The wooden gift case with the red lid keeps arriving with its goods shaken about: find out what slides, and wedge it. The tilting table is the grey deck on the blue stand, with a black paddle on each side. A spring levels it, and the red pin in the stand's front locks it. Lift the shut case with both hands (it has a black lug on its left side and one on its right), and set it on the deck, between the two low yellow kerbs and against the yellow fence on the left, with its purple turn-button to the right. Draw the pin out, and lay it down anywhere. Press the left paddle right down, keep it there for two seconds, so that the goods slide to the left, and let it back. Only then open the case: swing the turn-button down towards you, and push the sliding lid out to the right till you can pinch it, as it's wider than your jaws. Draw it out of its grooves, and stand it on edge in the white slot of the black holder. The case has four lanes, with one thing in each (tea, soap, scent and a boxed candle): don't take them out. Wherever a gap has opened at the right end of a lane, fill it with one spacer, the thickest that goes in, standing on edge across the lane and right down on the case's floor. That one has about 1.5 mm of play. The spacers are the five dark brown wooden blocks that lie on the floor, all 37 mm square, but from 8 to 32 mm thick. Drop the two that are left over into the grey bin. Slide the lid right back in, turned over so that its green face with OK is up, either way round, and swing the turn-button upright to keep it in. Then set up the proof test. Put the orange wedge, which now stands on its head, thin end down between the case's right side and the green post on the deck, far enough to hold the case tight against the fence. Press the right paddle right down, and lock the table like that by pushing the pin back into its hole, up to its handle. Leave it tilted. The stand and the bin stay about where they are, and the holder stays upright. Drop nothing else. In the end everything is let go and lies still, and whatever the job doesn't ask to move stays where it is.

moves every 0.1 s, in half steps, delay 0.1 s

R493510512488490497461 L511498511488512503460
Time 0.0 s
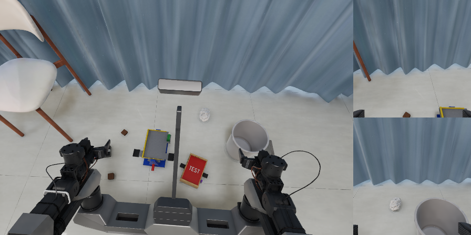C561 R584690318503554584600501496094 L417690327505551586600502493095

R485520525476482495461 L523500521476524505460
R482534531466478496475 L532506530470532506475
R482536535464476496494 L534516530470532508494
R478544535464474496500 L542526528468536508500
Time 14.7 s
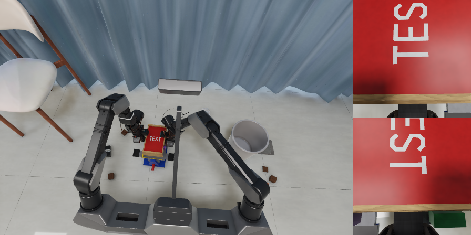C561 R490779360475597502510501599024 L450778365520598497488500401024

R502536498 L500536498
R500534496 L500534494
R500528498 L498530496
R500526500 L500528498
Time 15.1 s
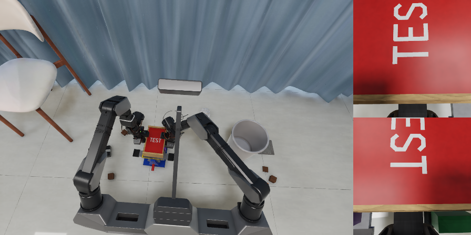C561 R491784360475597502510500600024 L450784365520598498488500401024

R500520498 L498522496
R498518500 L496518496
R496518500 L496518498
R496520500 L496520498
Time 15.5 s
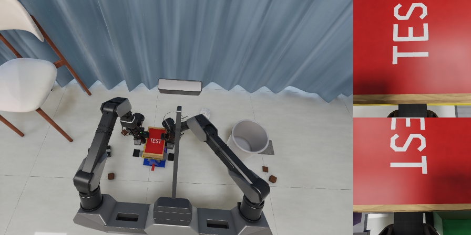C561 R490788360475597502510500600024 L450787365520598498488500401024

R494516498 L494516496
R492510498 L490510497
R492506500 L492506498
R494506498 L494506500
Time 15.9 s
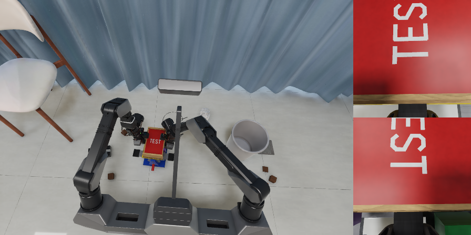C561 R490789361476597502509500600024 L450789365521598498488500401024

R496506498 L494506500
R496506498 L496504500
R496506498 L494504498
R496506498 L494504498
R498506498 L496504500
R498506500 L496504500
R496504502 L496504500
R496504500 L496504500
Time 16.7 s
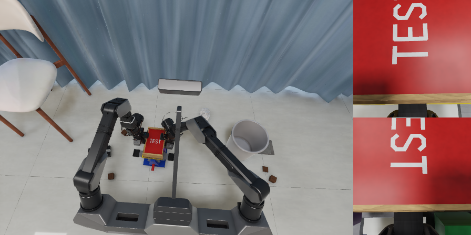C561 R490789361476597502509501600024 L450789365521598498488501401024

R496504500 L496504498
R498504500 L496504498
R498504502 L496502498
R498504502 L496502498
R496504500 L496502500
R496504500
R496504500 L496502500
R498504500502500500514 L496502498500498502514
R498502500502500502510 L496502498500498502512
R498504500500502500507 L500502500498498500509
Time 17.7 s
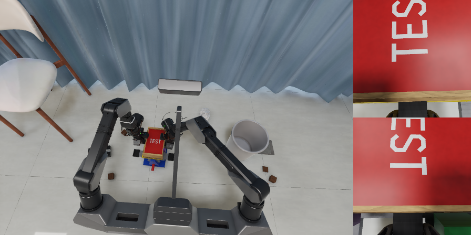C561 R489789361475597503509499600030 L448790365518598499488501401030

R504502492 L520494499498500492500
R504500494 L520492501500500494500
R506502494 L514494503
R508486496 L508482502
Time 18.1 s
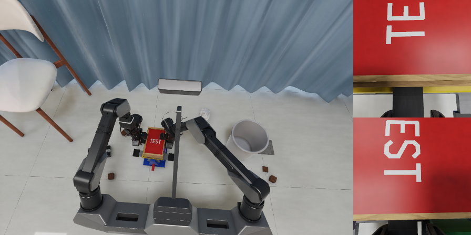C561 R489789362475597504510499600034 L447790364518598497489499401035

R510472495 L502468502
R510452501 L494452504
R508438508 L492444502
R512440505503500514500 L489458485500484502500
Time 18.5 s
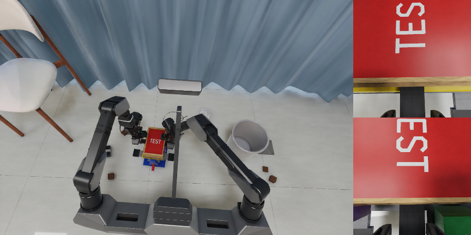C561 R491786360477597501509501600034 L447784365519598498488500401035

R518446501503500526500 L490474463500470504500
R530452494502502530500 L485494445496466506500
R538456498502504528500 L486502439494466506500
R538456496504502528500 L485508443496466506500
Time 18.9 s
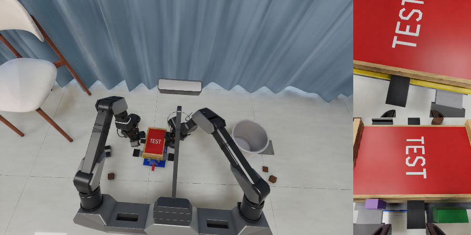C561 R494777358460592503509501600034 L444780359516599502511500401035

R538456494506502528500 L487512441496468506500
R528470496503502516500 L488518439494468506500
R514486501 L490522436492466506500
R500494506 L496524438494466506500
